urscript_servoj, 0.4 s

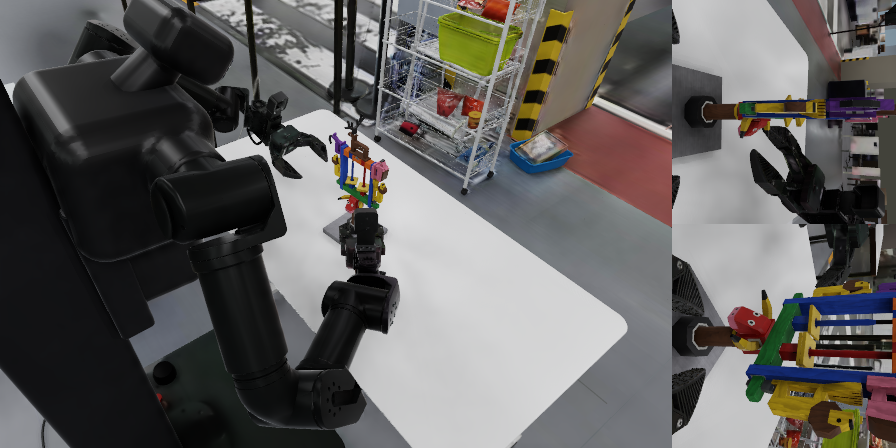R joints 4 -37 28 -108 -20 6 20, 424 -37 94, 57 76 -29, 80 -60 2, 43. L joints -54 59 -93 -74 59 -33 -49, 440 156 125, 16 -94 -30, -99 -17 -1, 94. Camera -163 -689 924, 45 57 -69, 79 -61 1
servoj([0.0729, -0.6418, 0.4825, -1.8881, -0.3519, 0.1116, 0.3548]) # right
rq_move(137) # right
servoj([-0.9500, 1.0323, -1.6294, -1.2943, 1.0381, -0.5708, -0.8534]) # left
rq_move(0) # left

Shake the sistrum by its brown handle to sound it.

servoj([0.0156, -0.5121, 0.5449, -1.7435, -0.2944, 0.0478, 0.3272]) # right
rq_move(134) # right
servoj([-0.8535, 0.9193, -1.6302, -1.0658, 1.0639, -0.6883, -0.9133]) # left
